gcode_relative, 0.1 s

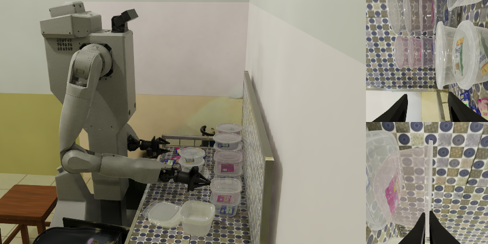R 546 -233 143, 98 -21 -5, 5 0 100, 5. L 292 185 127, 100 -8 0, 0 0 -100, 46. Camera 599 -1747 996, -11 93 -34, 99 11 0

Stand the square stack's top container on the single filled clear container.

T1 G91 G1 X-0.1 Y-1.7 Z1.1 A-0.5 B-0.1 C-0.5 S0.0
T2 G91 G1 X0.0 Y0.0 Z0.0 A0.0 B0.0 C0.0 S46.1
